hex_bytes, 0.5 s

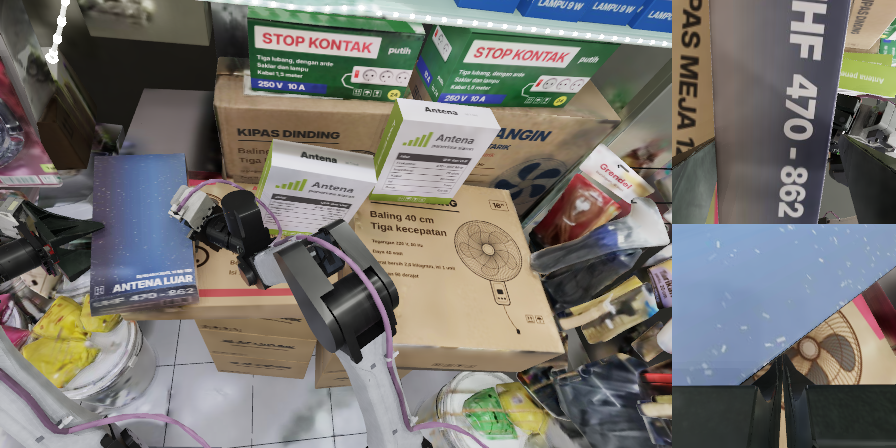R -197 668 447, -82 29 49, 39 -33 86, 0. L -359 643 372, 63 19 75, 18 -98 10, 86. Camera 914, 12 81 57, 99 -15 0

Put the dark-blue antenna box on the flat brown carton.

7BE8917C578C7D47F0FFF7B67FC8A47F87E07FC000
